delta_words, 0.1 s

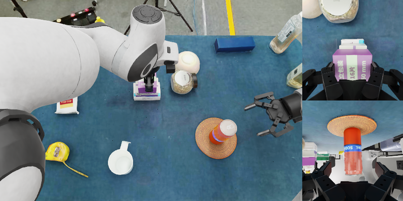R 343 710 214, -89 36 -28, 29 -3 -96, 85. L -5 715 370, 1 100 0, 2 0 -100, 60. Camera 831, 0 93 38, 100 0 0

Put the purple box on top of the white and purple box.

R left 8 down 3 away 19 tipaway 1 cw 2 tipright 1 open 1 L up 2 near 1 tipaway 0 open 25
